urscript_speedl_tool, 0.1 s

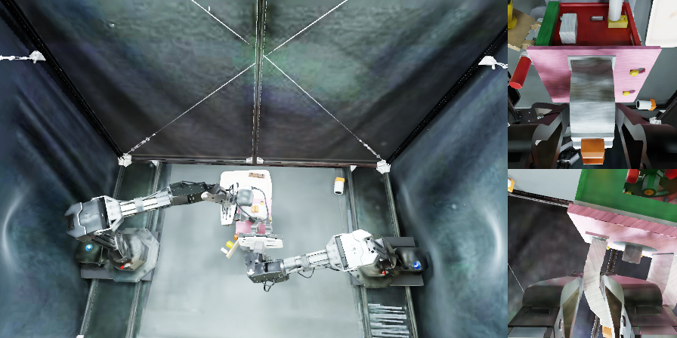R 59 1053 327, 18 31 93, -97 23 10, 16. L -6 1041 342, 63 77 -5, 9 -1 100, 44. Camera 1254, 2 90 44, 100 -2 0

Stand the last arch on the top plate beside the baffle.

speedl(in_tool([0.007, 0.005, 0.003, 0.00, 0.00, 0.00]), a=5) # right
rq_move(255) # right
speedl(in_tool([0.006, -0.002, 0.010, 0.00, 0.00, 0.00]), a=5) # left
rq_move(255) # left
